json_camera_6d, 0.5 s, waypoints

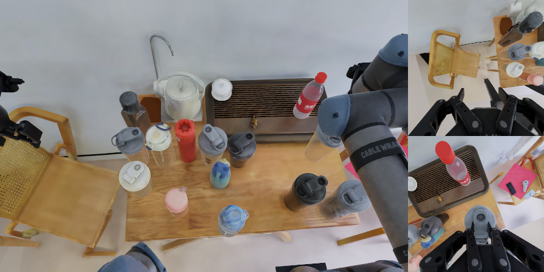R 387 -26 820, -1 45 89, 94 30 -14, 34. L -458 20 709, -1 45 89, 100 6 -2, 87. Camera 997, 0 -45 -89
{"right": {"position": [0.387, -0.026, 0.820], "rotation": [0.329, -0.842, 0.427, 0.944, 0.296, -0.144], "gripper": 0.034}, "left": {"position": [-0.458, 0.020, 0.709], "rotation": [0.067, -0.890, 0.450, 0.998, 0.063, -0.024], "gripper": 0.087}}

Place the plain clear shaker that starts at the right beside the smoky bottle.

{"right": {"position": [0.266, -0.127, 0.811], "rotation": [0.408, -0.813, 0.417, 0.913, 0.365, -0.181], "gripper": 0.000}, "left": {"position": [-0.458, 0.020, 0.709], "rotation": [0.067, -0.890, 0.450, 0.998, 0.063, -0.024], "gripper": 0.087}}
